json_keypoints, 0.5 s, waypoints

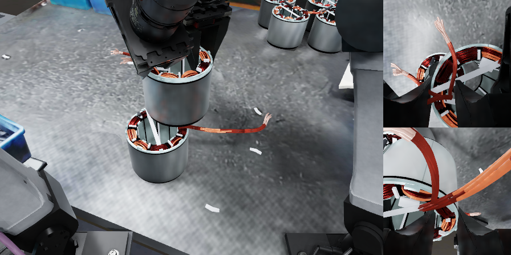R 241 17 204, 4 6 -100, 54 -84 -3, 25. L 211 94 212, 63 32 -71, 50 -87 5, 26. Camera -161 37 456, 70 -2 -71, 0 -100 2
{"right": {"points": [236.3, 9.6, 324.0, 228.7, 35.7, 205.0, 253.1, -2.2, 203.6]}, "left": {"points": [135.7, 56.2, 297.9, 222.2, 74.3, 213.5, 199.4, 114.1, 211.1]}}

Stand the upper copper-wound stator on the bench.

{"right": {"points": [250.5, -57.6, 363.6, 266.8, -36.9, 246.1, 275.4, -54.9, 245.8]}, "left": {"points": [171.3, 35.2, 327.1, 265.1, 64.9, 257.8, 255.8, 82.5, 255.5]}}
